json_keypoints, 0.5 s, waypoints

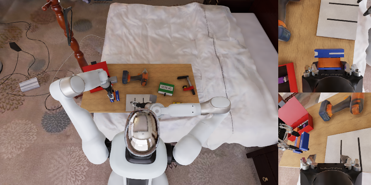R 409 60 243, 50 52 -69, 15 -84 -53, 73. L 472 232 223, 6 -18 -98, -98 -20 -3, 60. Camera -168 6 1376, 51 2 -86, 5 -100 1
{"right": {"points": [348.5, -2.6, 325.7, 401.7, 98.8, 267.2, 415.3, 21.3, 218.4]}, "left": {"points": [464.4, 253.3, 340.9, 432.8, 224.2, 221.9, 511.1, 240.3, 224.0]}}

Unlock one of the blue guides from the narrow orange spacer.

{"right": {"points": [374.3, -13.0, 344.3, 424.2, 100.5, 324.2, 438.1, 59.4, 263.9]}, "left": {"points": [442.2, 214.6, 355.7, 445.7, 163.9, 245.2, 482.6, 156.3, 257.0]}}
